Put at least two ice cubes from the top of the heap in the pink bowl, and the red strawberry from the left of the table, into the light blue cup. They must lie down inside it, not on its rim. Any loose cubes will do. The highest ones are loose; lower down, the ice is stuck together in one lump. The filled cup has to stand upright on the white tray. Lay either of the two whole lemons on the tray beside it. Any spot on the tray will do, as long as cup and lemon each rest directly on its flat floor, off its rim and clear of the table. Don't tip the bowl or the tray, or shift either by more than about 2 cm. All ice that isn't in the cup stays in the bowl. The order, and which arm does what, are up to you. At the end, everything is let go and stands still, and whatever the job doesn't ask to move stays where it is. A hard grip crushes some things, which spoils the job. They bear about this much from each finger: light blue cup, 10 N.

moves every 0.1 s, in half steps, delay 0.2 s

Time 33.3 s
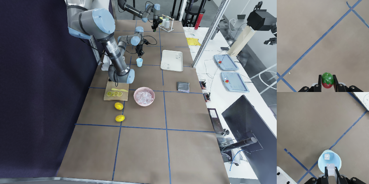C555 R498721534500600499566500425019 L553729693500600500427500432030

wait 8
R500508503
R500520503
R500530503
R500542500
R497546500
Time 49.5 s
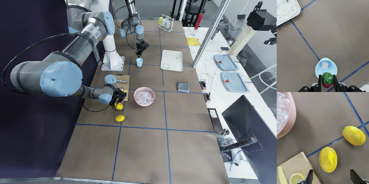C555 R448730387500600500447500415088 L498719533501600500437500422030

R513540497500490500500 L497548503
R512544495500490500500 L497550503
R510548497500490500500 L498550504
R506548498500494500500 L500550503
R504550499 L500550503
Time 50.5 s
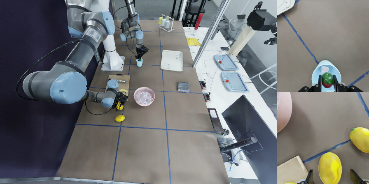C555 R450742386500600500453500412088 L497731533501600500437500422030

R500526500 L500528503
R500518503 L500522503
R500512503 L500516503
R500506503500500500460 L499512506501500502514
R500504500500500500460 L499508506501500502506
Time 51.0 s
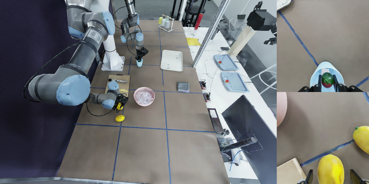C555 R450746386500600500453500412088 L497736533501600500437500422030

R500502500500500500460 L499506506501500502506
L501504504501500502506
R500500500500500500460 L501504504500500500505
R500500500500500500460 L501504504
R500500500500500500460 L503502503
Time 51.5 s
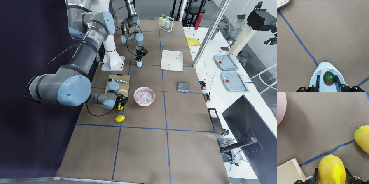C555 R450747386500600500453500412061 L497737533500600500437500422037

R500500500500500500460
R500500500500500500460
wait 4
R500488500 L499490498
R500478500 L499482498
R500466500 L499474498
R500458497 L499470498
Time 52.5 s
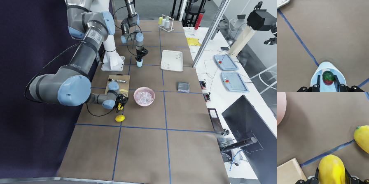C555 R450747387500600500453500412058 L497737533500600500437500422035

R500454497 L499466498
R500452497 L499464498
R500452497 L497468500491500489500
R500452497 L493472501482500478500
R499452498 L493476504473500468500
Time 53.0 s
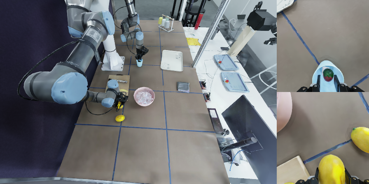C555 R450741387500600501453500412058 L498733534501600500437500422035

R499454498 L488482505470500463500
R499462498 L490484503473500468500
R500466497 L490484503473500468540
R500468497 L490486503475500469540
R499470496 L490486503476502471540
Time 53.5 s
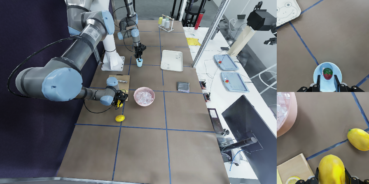C555 R450734387500600500453500412058 L497729534516598488438501422035

R499476496 L491490502481502477540
R499478496 L493490504482500478540
R500478497 L493490504483500480526
R500478497 L493492504483500480513
R499478498 L491492502483500480513
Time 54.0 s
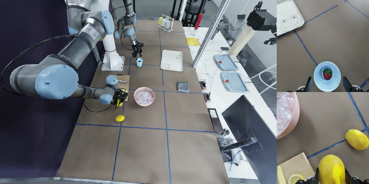C555 R450731387500600500453500412058 L496728535529593477437501422076

R499480498 L491492502486500483505
R499482498 L491494502487500485500
R500484497 L493494501489500486500
R500486497 L494494502487500487500
R500486497 L494494502488502489500
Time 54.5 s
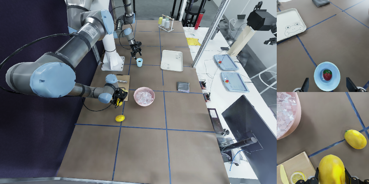C555 R450727387500600500453500412058 L496726535539587470438501422088

R500488497 L494496502490502488500
R499488498 L493496501491502489500
R497488497 L494496499492500491500
R497490497 L494496499492500491500
R499490496 L494498499492500491500
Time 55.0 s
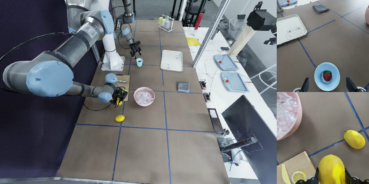C555 R450726387500600500453500412058 L495725535544583465437500422088

R500492497 L496498501495500494500
R500494497 L494498502494500492500
R500494497 L494500502492502491500
R499496498 L494498502490502488500
L494498502489502486500
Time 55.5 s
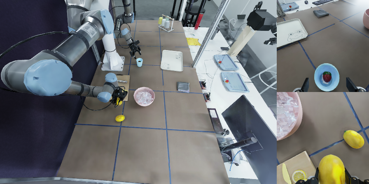C555 R450725387500600500453500412058 L495724535548579462438500422088

L493498504487500485500
L493498504489500483500
L494498502493500488500
L494500502495500491500
L496502501
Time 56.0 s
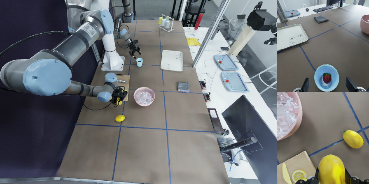C555 R450724387500600500453500412058 L495723536553573457437500422088

L496504501
L497504500
L497504500
hold
hold
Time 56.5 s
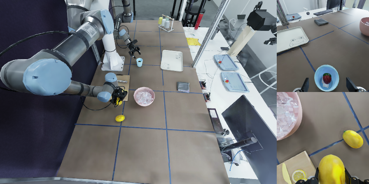C555 R450724387500600500453500412058 L494723536555571456438500422088

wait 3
R508494504 L502510499
R515486509 L503520497
R521478513 L505530496
R528474518500498500490 L506534495
R529470520 L508538494
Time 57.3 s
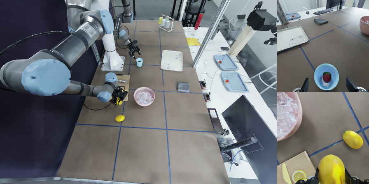C555 R450724387500600500453500412058 L494725536555571456437501422088

R531470521 L508540494
R531468521500496500490 L508540494
R531468521 L511540494
R532468520 L511540494
R532468520500496500490 L511540494
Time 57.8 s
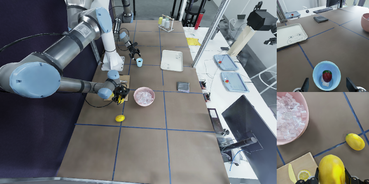C555 R454720389500600500453500412058 L495731535555571456437501422088

R532468520 L511540491
R532468520 L511540491
R532468523500496500490 L511540491
R532468523 L511540491
R532468523 L511536491
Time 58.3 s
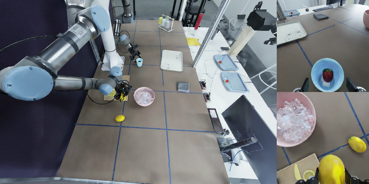C555 R459715392500600500455500411058 L496738535555571456437501422088

R531468521500496500490 L509532492
R532468520 L508524494
R532468520 L506520495
R532468520502496499490 L506512495
R531468521 L505508496
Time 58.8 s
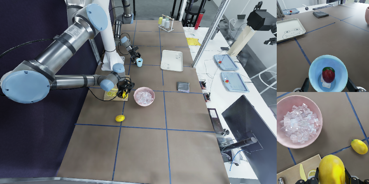C555 R464711395500600499456499410058 L497743534555571456437501422088

R531468521502496499490 L505504496498500501485
R531468521 L503500497498500501485
R531468521500496500490 L503498497498500501485
R532468520 L503498497
R532468520 L502486499499500498494
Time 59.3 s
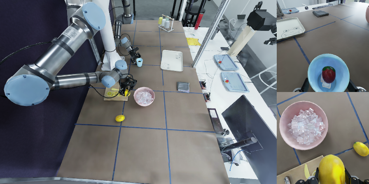C555 R468706398500600500458500409058 L497745533555571456437500422083

R532468520500496500490 L502474499
R532468520 L502464499
R531468521 L501456502
R531466521500496500490 L500454503
R531466521 L501454504
